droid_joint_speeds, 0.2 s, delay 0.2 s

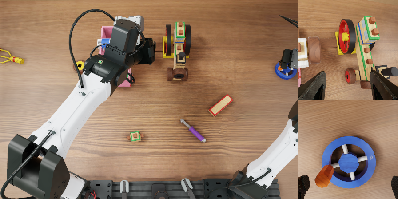R joints -32 130 104 -49 -6 -20, 426 -508 62, 27 -6 -96, -21 -98 0, 91. L joints -27 94 77 -23 3 -26, 419 31 230, 65 -39 -65, -17 -91 37, 50. Camera 20 23 905, 32 0 -95, -2 -100 -1

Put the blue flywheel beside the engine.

[0.01, 0.09, -0.02, 0.12, 0.00, 0.00, 0.00, 0.00, 0.00, 0.00, 0.00, 0.00, 0.00, 0.45]
